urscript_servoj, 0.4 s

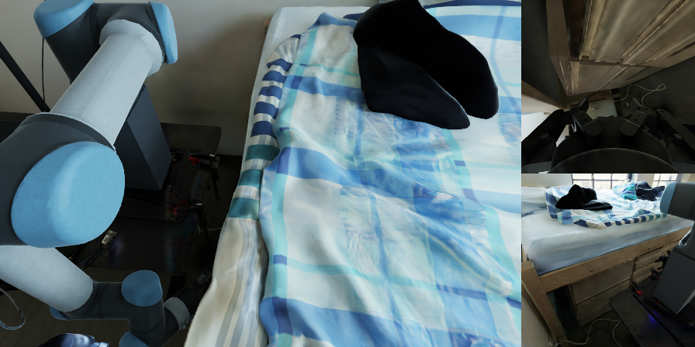R joints -265 -4 92 -122 -60 -71, 290 -296 -392, 44 76 -49, -24 -42 -87, 85. Camera 443 -570 483, -6 61 -79, 100 9 0
servoj([-4.6186, -0.0733, 1.5972, -2.1268, -1.0398, -1.2349])
rq_move(0)

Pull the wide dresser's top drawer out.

servoj([-4.5235, -0.0281, 1.7427, -2.4938, -0.8515, -0.9834])
